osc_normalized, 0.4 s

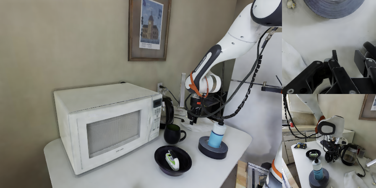R 388 -290 134, -1 1 -100, 23 97 1, 36. Camera 173 548 544, 59 -76 -28, -78 -62 4

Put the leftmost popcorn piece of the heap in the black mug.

[-0.393, -0.432, -0.189, 0.015, -0.012, 0.035, 0.17]
